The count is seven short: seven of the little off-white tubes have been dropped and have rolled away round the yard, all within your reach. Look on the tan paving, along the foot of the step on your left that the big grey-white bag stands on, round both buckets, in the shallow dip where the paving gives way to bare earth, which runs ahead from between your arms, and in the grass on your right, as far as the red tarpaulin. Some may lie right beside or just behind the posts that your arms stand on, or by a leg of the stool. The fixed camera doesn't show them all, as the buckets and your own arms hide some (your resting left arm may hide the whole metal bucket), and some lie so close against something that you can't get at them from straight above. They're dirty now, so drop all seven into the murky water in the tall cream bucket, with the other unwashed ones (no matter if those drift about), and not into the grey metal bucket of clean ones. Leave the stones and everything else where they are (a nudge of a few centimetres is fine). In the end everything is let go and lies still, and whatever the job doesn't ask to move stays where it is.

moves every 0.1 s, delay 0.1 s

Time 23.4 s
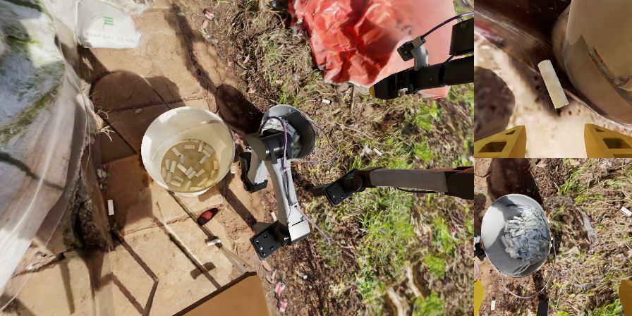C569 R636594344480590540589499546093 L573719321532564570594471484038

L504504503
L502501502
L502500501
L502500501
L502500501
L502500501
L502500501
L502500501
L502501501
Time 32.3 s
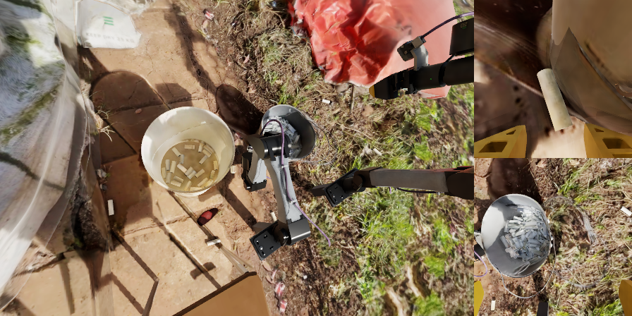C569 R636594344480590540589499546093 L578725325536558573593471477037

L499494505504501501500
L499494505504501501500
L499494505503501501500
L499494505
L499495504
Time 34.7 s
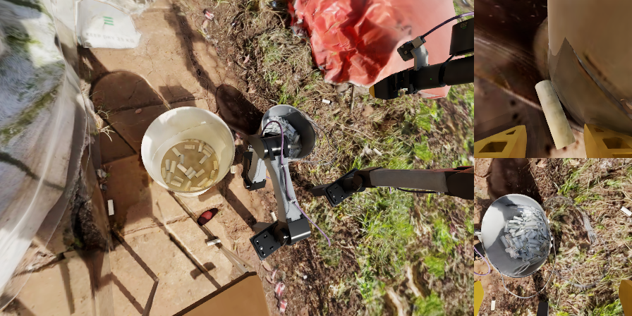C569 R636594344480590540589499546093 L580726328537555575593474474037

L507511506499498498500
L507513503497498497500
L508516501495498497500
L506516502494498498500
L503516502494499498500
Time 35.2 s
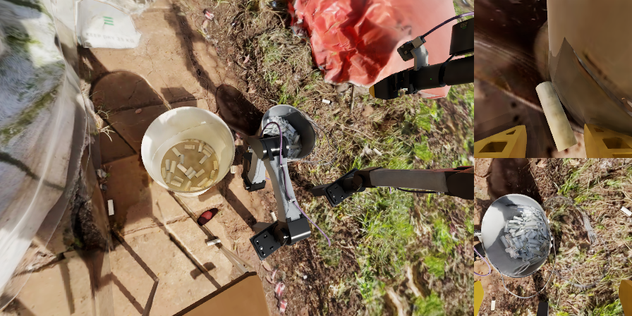C569 R636594344480590540589499546093 L579726328536553577593475473037

L501515504494498499500
L499514506494498500500
L496513508494498500500
L494512509495497500500
L492511511495497500500
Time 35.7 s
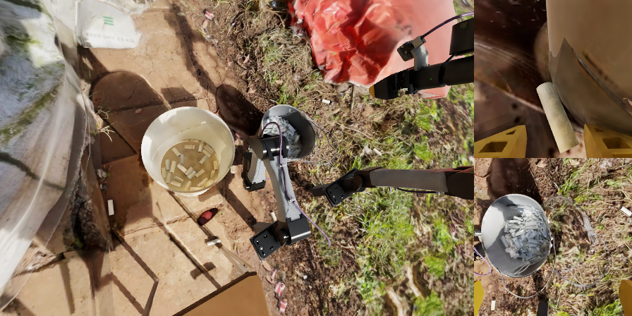C569 R636594344480590540589499546093 L579726328537553577593477471037

L490510512494496500500
L490510511494495499500
L489509512494494499500
L487507514494494500500
L487507514494493499500
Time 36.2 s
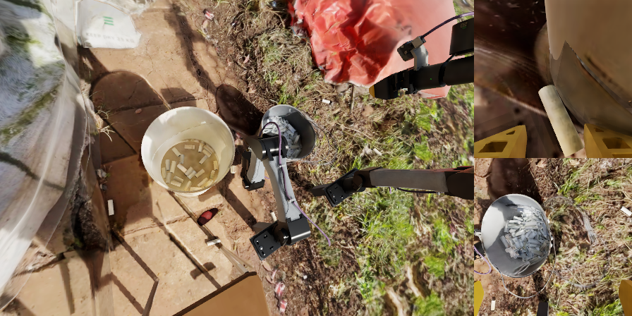C569 R636594344480590540589499546093 L579726329538552577593479469037

L486506515494493500500
L485505515494493500500
L486505515494493499500
L486505514494492499500
L488506512494492499500
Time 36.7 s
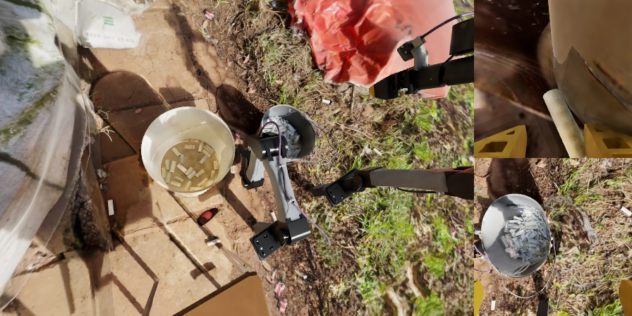C569 R636594344480590540589499546093 L578726331537552577593481468037

L492507503493493498500
L493507501493494498500
L493507501493494498500
L493507501493494498500
L493507501493494498500
L493507501493494498500
L494507500493494498500
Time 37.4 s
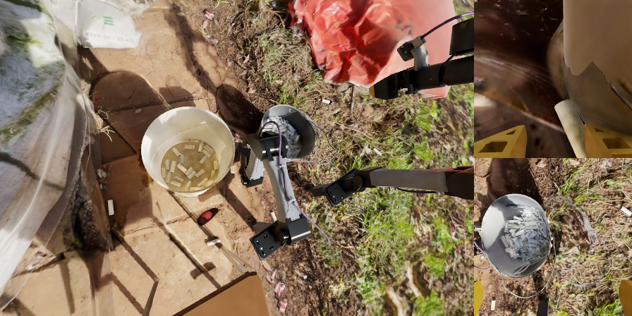C569 R636594344480590540589499546093 L576726333536552578593481470037

L495507499494496499500
L497507497495497499500
L498507495495498499500
L498507495495498499500
L499507495495498500500
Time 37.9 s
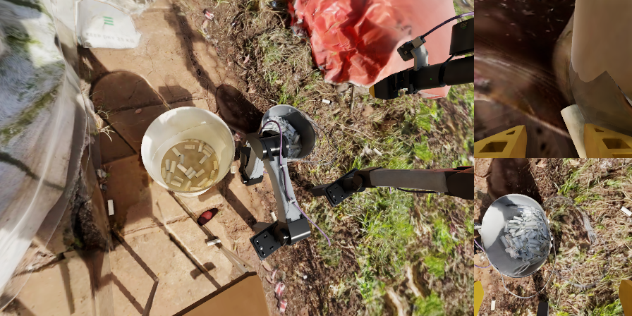C569 R636594344480590540589499546093 L576726335535553577594479472037

L499507495496498500500
L499507494496498500500
L499507494496498500500
L500507492495498498496
L502506490494498497500
L505504488493499495500
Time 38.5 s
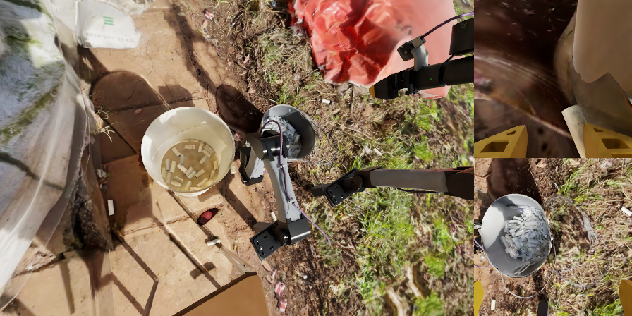C569 R636594344480590540589499546093 L575726335534554577594479474035

L508503486492500493500
L510503484492501492500
L512503482492502492500
L514504482493503493500
L516504482494503494500
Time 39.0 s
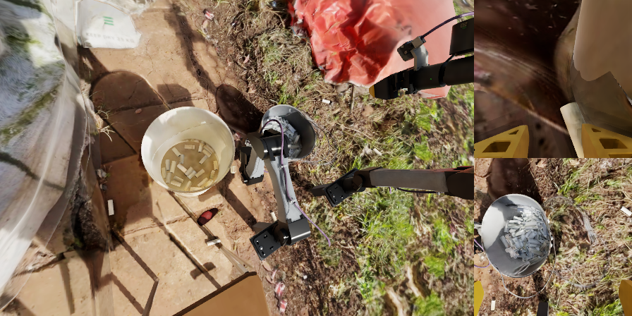C569 R636594344480590540589499546093 L576726334534556576594474477034

L515505483495503495500
L516505483496502496500
L516506484498502498500
L515506484
L517506484499503498500
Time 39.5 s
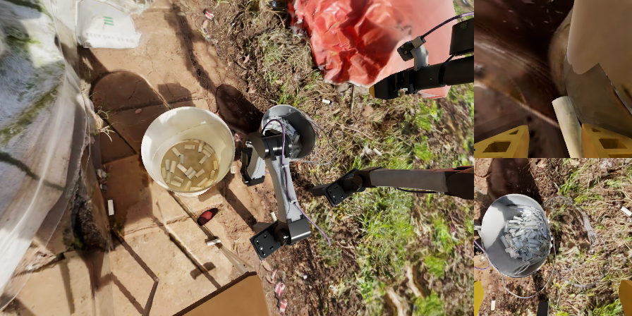C569 R636594344480590540589499546093 L577726332534557575594472478034

L519507483499503498500
L519507483499504498500
L519507484500505497500
L519507484500506497500
L519506485500506497500
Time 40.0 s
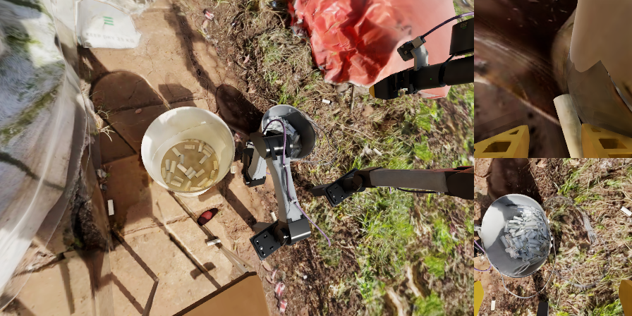C569 R636594344480590540589499546093 L577726332531557576594473481033

L519506485499507497500
L519506485499507497500
L519507485499507497500
L519507484499507497500
L519507484499507497500
L519507484499507497500
L519506485499507497500
L519506485499507497500
L519506485499506497500
L500500500500500500500
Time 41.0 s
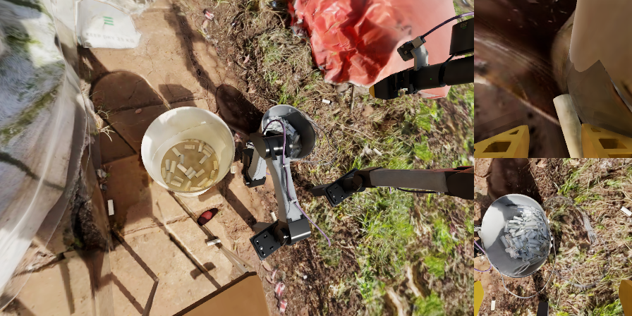C569 R636594344480590540589499546093 L577726332531557576595473481033

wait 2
L502501498
L495489505501499500500
L488477512502498500500
L488473513501498499494
L489469513501499499494
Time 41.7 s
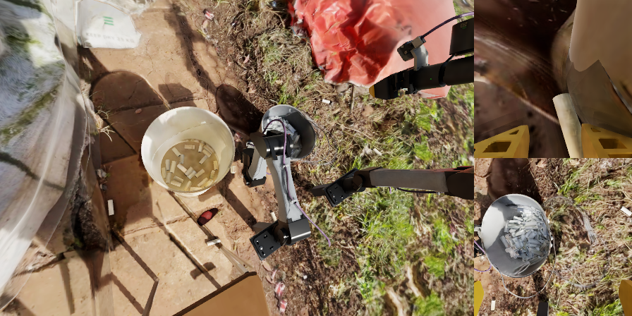C569 R636594344480590540589499546093 L577725332531558575595473482032

L494477503497500498495
L500486491492501496500
L505495480487502495500
L507499474485502494500
L507501475486502494500
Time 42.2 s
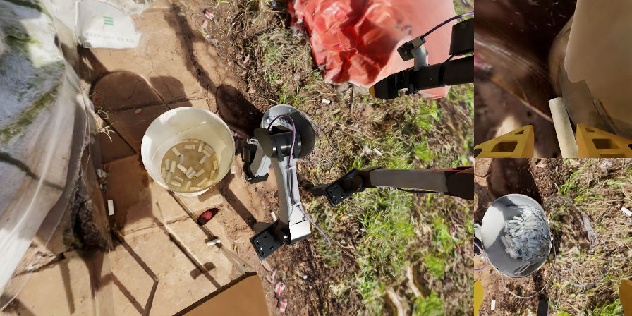C569 R636594344480590540589499546093 L576720330532564570594468485027

L507501478488502495500
L506504487492501496500
L505506495494501497500
L505509502496501498500
L506511504497501498500
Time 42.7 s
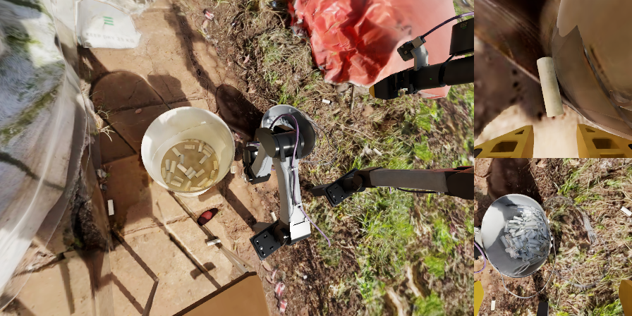C569 R636594344480590540589499546093 L579723323536572560592462490027

L506513505
L505515499497500499500
L504517494495499499500
L506516495496500499500
L507515497496500499500
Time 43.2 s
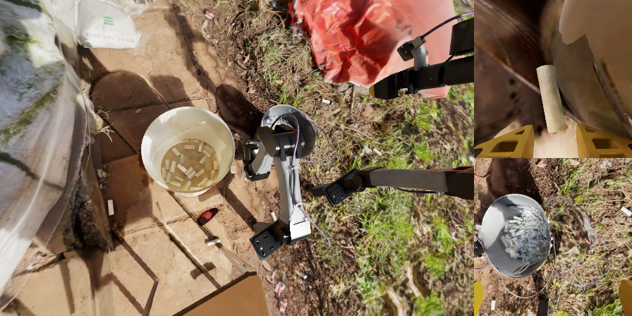C569 R636594344480590540589499546093 L580725326536572559592462491026

L507513497497501499500
L506507498499501499500
L506501500
L506501500
L506501499501502498500
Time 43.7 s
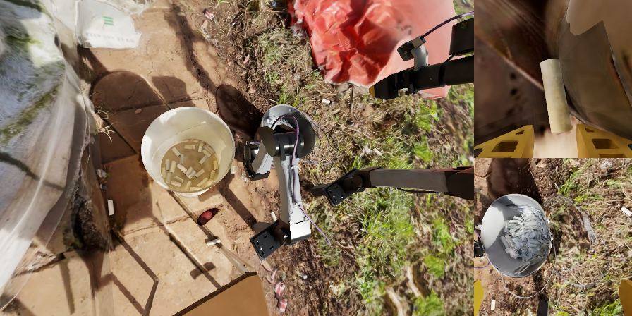C569 R636594344480590540589499546093 L580728325535574558592462493026

L506501499501502498500
L506501499501503498500
L506501499501503498500
L506501499501503498500
L506501499501503498500
L506501499501503498500
L506501499501502498500
L506501500
L505501500
L506501500501502499500
L505501500501502499500
L508501502502503499500
L510501505503504499500
L510501505503504499500
L511502507503504499500
L512504509503505499500
L512504509503505499500
L512506508503505499500
L513509507502505499500
L513509507502505499500
L513510506501505499500
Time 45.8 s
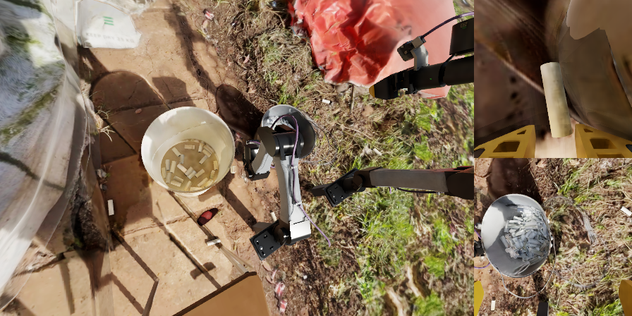C569 R636594344480590540589499546093 L580728326535573558592462493024

L513510506501505499500
L513510505501505498500
L513510505501504498500
L513510505501504498500
L513510505500504499500
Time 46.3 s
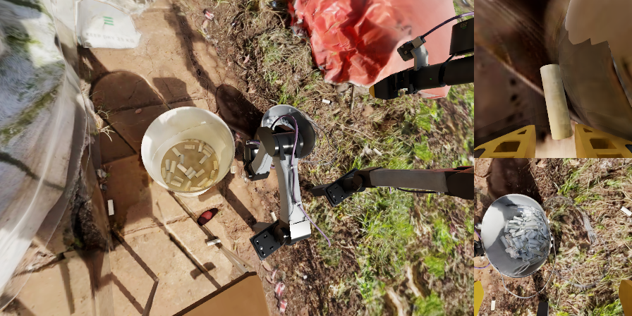C569 R636594344480590540589499546093 L580728326535573559592462492024

L500500500500500500500
L500500500
L501496502
L501496502
L503496503500501500500
L505496505501502500500
L506495506
L508495507501503500500
L508495509502503500500
L508495511502503501500
L508496511502503501500
L508497511502503500500
L508500509502503500500
L508502508501503500500
L509502508501503500500
L509502508501503500500
L508502508501503500500
L508502508501503500500
L508502508501503500500
L508502508501503500500
L508502508501503500500
L509502508501503500500
L509502508501503500500
L508502508501503500500
L508502508501503500500
L509502508501503500500
L508502508501503500500
L508502508501503500500
L507496514504503501500
L505489519507503501500
L505488519508503501500
L505487520508503501500
L506488519508503501500
L506489517507503501500
L506491516507503501500
L507492515506503501500
L507493514506503500500
L507495512505503500500
L507495512505503500500
L507495512505503500500
L507495512505503500500
L507495512505503500500
L507495512505503500500
L507495512505503500500
L507495512505503500500
L507495512505503500500
L507495512505503500500
L507495512505503500500
L507495512505503500500
L507495512505503500500
L507495512505503500500
L494488510504499501500
L480481508503495501500
L480481508503495501500
L478473514503495500491
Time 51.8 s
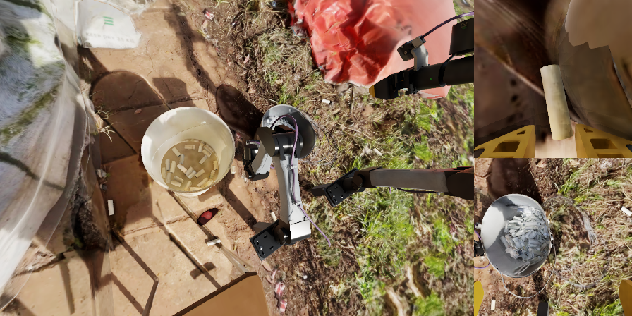C569 R636594344480590540589499546093 L579727327535572560592462492025

L474467521504494500491
L478474517499496498490
L483485511494497496495
L489496508488500493494
L492500507485501491500
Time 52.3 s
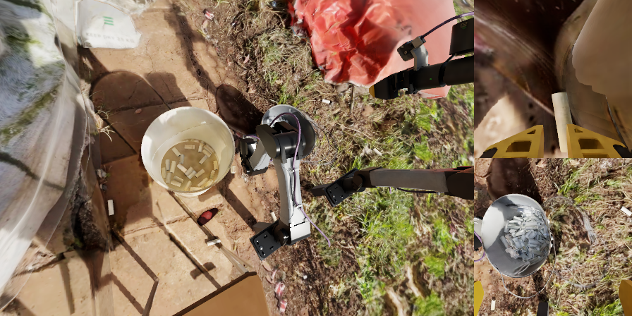C569 R636594344480590540589499546093 L575721331536572560591459495011

L493496510483503490500
L493491511483504490500
L493486510484505490492
L494482508485505489492
L495483503485505488500
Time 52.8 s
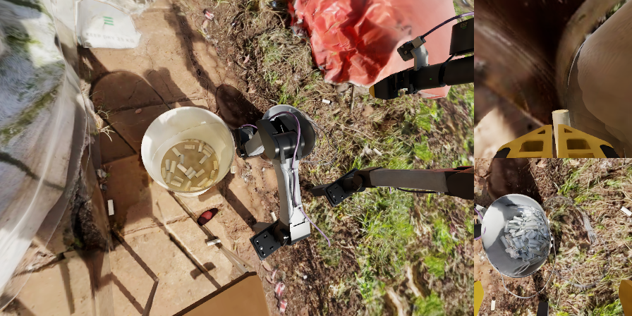C569 R636594344480590540589499546093 L575723338548575545585447499000

L496484501485506486500
L497489497485506485500
L499496491483505483500
L502507481482504484500
L504514474480503485500
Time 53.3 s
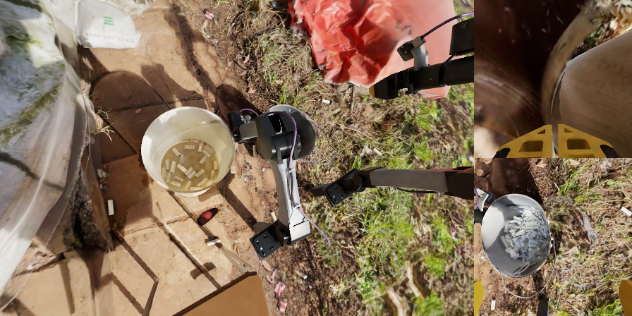C569 R636594344480590540589499546093 L574716347561571534576435499000

L506517474481502489500
L505517479483502493500
L507516481485502496500
L508516482486502498500
L508515482487502499500
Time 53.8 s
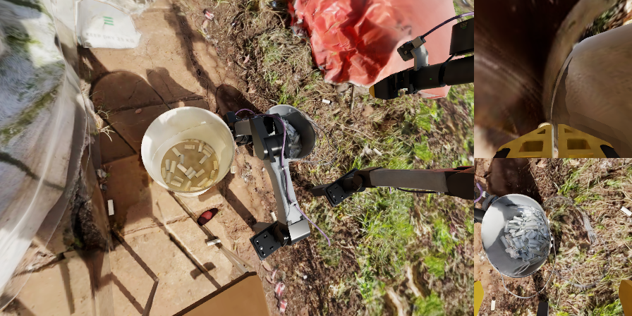C569 R636594344480590540589499546093 L575722344569569522569428509000

L508514483489502500500
L506513484489502501500
L503513484489501502500
L502514485489501502500
L500512484490500502500
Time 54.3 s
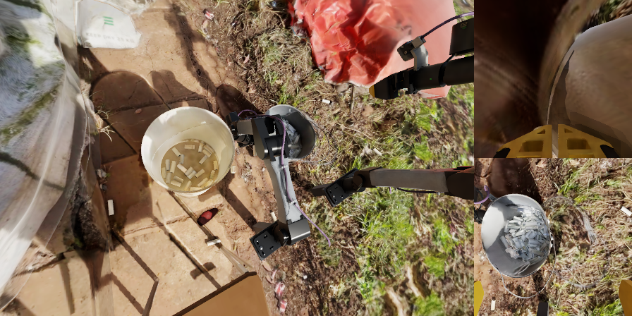C569 R636594344480590540589499546093 L579725343570569516569428510000

L498509486492500502500
L496505487493499501500
L496504488493499501500
L496504488493499501500
L496504488493499501500
L496504488493499501500
L496504488493499501500
L496504489494499501500
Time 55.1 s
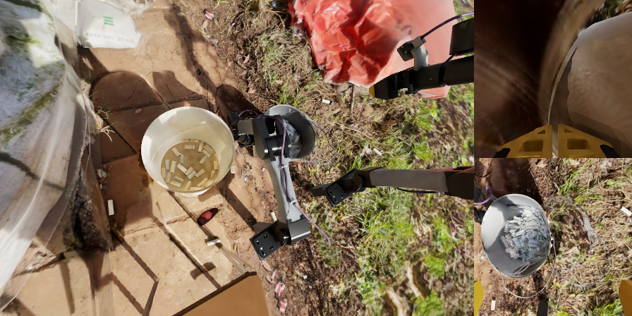C569 R636594344480590540589499546093 L580726342570570513569429511000

L497504492496499501500
L498503495
L498503496
L498503496
L498502496
L499502496
L499502496
L498502496
L499502496
L499502496
L498502496
L498502496
L499505498
L499508500
L499510502499500501500
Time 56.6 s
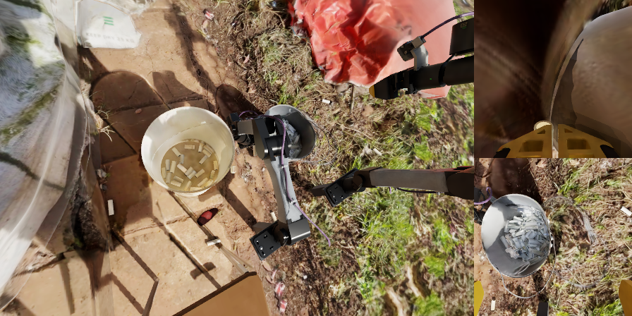C569 R636594344480590540589499546093 L580726341569571511570430513000

L499511502
L499510501
L500509501500500500500
L500508501
L501507500
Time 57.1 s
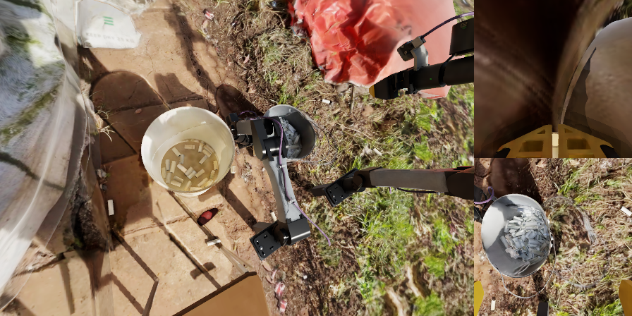C569 R636594344480590540589499546093 L579729342569571512570430513000

L501506501
L501505501
L501504498499500500500
L502504494497501500500
L503504488495501500500
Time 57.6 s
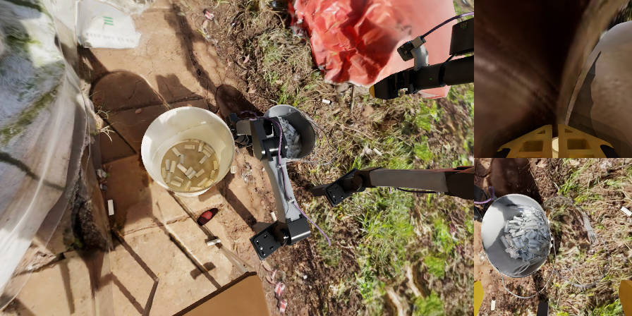C569 R636594344480590540589499546093 L579730343569571512570430513000

L504504482492502499500
L505504477490502499500
L506504473489503499500
L505504473490504499500
L505504471491505499500
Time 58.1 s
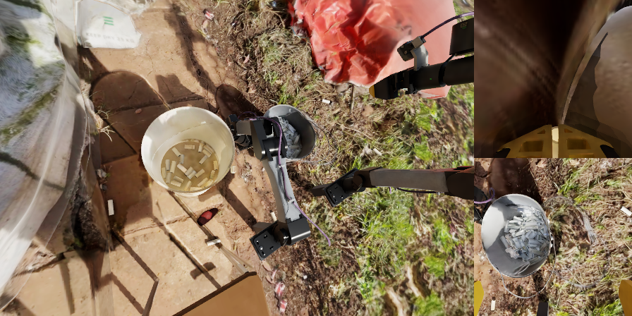C569 R636594344480590540589499546093 L580730339570571506569430519000

L504503468492505498500
L504502464493505498500
L503501463494506498500
L501500463495507499500
L498499467497507500500
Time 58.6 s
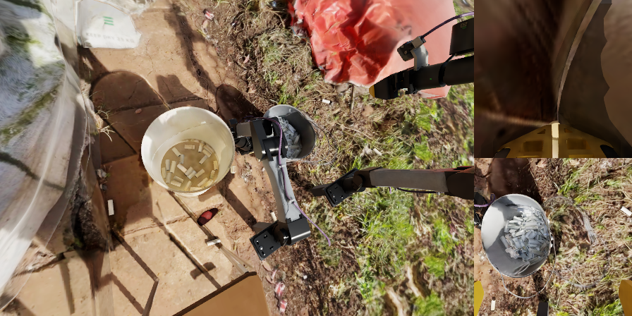C569 R636594344480590540589499546093 L583729331573568499567428520000

L497498469498508501500
L496497470498507502500
L495496473498507503500
L494496475498506503500
L492496478498506504500
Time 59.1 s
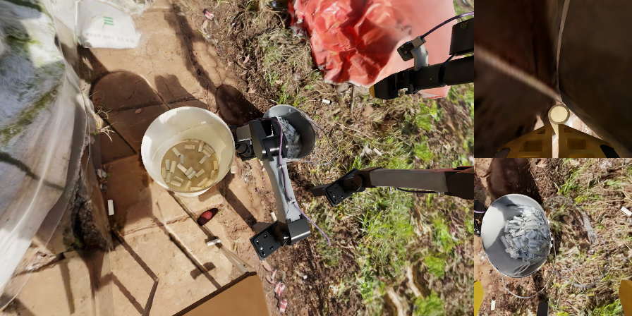C569 R636594344480590540589499546093 L585729322575566493566427518000

L492496479498505504500
L492496479497505504500
L492496479497505505500
L492496480498505505500
L491496481499505505500
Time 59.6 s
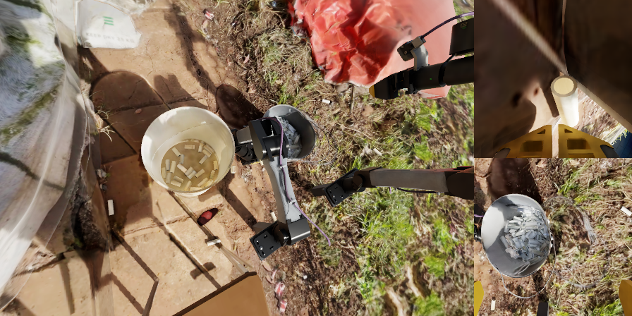C569 R636594344480590540589499546093 L585729315574566487567428518000

L489496486500505505500
L487494492502505506500
L486492494503505506500
L485487496504505505500
L485483501505504504500
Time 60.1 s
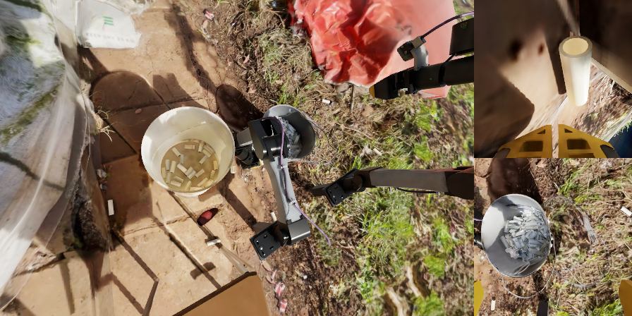C569 R636594344480590540589499546093 L585729309572567482569431519000

L484476505506503504532
L485470508506503503532
L485464510505502502534
L484464508504501502514
L488470502502501501507
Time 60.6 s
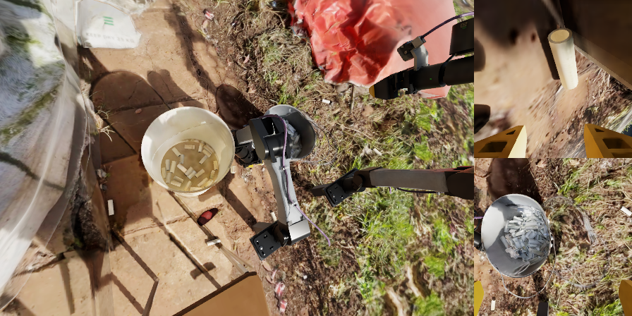C569 R636594344480590540589499546093 L581723311570570484572432515041

L492476499
L495483499
L496486497
L496486499
L496486499
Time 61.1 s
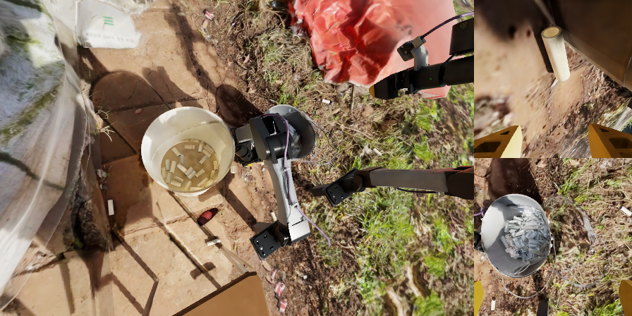C569 R636594344480590540589499546093 L580720311569570484572432516044

L496486499
L496486500
L496486500
L496486500
L496486500
L496486500
L496486500
L495486504503497500491
L495487509504491501491
L495491514505486502485
L497497519507482502490
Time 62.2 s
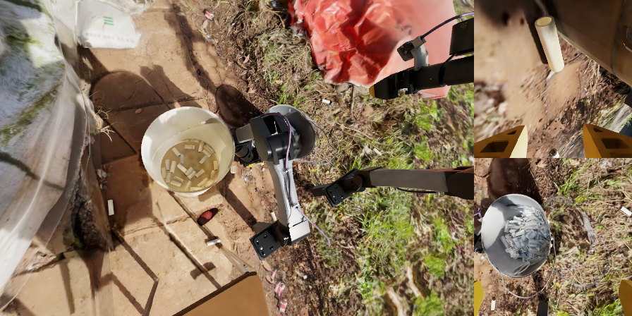C569 R636594344480590540589499546093 L579716309569571485572433517033

L497501525509481502486
L497502529511479502490
L496504531512479502488
L495504532513478502493
L494504536515477502495
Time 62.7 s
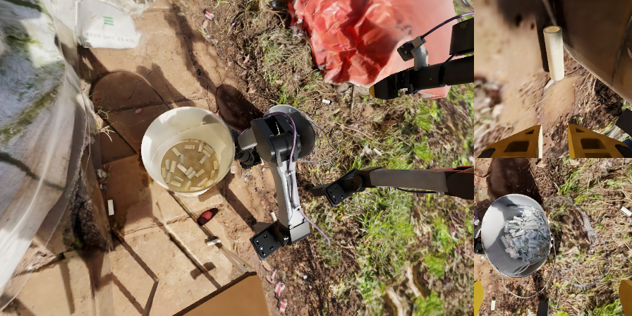C569 R636594344480590540589499546093 L580718310568573500570435530013

L493502538518476502500
L493497541520475501500
L493491544522476501500
L493487545520479500500
L494484544519483499500
